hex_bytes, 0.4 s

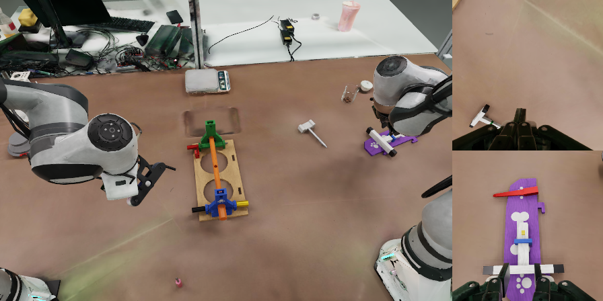R 574 762 697, 44 88 19, 40 0 -92, 34. L -291 679 438, -29 91 31, -49 14 -86, 1. Camera 857, 0 79 62, 100 0 0

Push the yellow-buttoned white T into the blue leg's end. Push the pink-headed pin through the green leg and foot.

7FC8098078008008009D3800800800800800800FFF
